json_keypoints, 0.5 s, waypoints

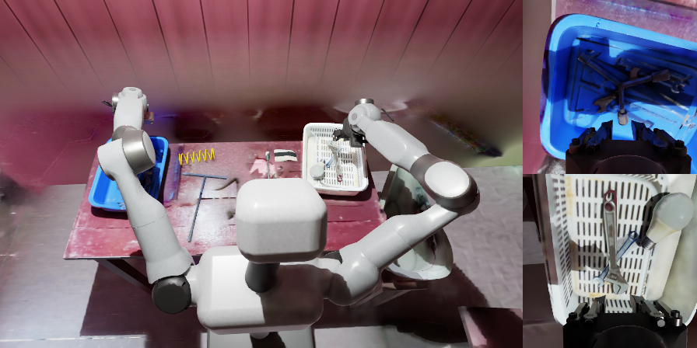R 588 -362 122, 41 -3 -91, 5 100 -1, 37. L 552 483 122, -5 30 -95, -98 -18 0, 28. Camera -178 12 1158, 51 -4 -86, -5 -100 1
{"right": {"points": [539.1, -358.5, 231.2, 586.7, -390.6, 122.0, 589.5, -333.5, 121.5]}, "left": {"points": [558.4, 446.8, 235.8, 528.5, 478.9, 121.5, 576.1, 487.5, 121.7]}}

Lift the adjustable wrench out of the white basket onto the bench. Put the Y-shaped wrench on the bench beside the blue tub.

{"right": {"points": [535.3, -366.2, 231.5, 586.1, -394.4, 122.9, 586.5, -338.9, 122.9]}, "left": {"points": [556.6, 450.5, 234.7, 526.3, 486.5, 121.9, 572.2, 494.9, 121.8]}}
